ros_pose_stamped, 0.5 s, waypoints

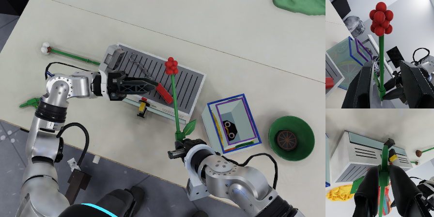R 246 -19 148, 26 50 -82, -64 73 24, 13. L 325 90 199, 38 -91 14, -52 -9 85, 29. Camera 135 -28 827, 24 11 -96, 44 -90 0
right_pose: {position: {x: 0.2462, y: -0.0195, z: 0.1479}, orientation: {x: -0.306, y: 0.905, z: 0.206, w: 0.213}}
right_gripper: {position: 0.0131}
left_pose: {position: {x: 0.3246, y: 0.0897, z: 0.1995}, orientation: {x: 0.654, y: -0.048, z: 0.339, w: 0.674}}
left_gripper: {position: 0.0293}

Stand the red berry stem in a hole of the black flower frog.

right_pose: {position: {x: 0.2461, y: -0.0194, z: 0.1461}, orientation: {x: -0.306, y: 0.906, z: 0.206, w: 0.210}}
right_gripper: {position: 0.0000}
left_pose: {position: {x: 0.3251, y: 0.0866, z: 0.1993}, orientation: {x: 0.653, y: -0.050, z: 0.338, w: 0.676}}
left_gripper: {position: 0.0305}
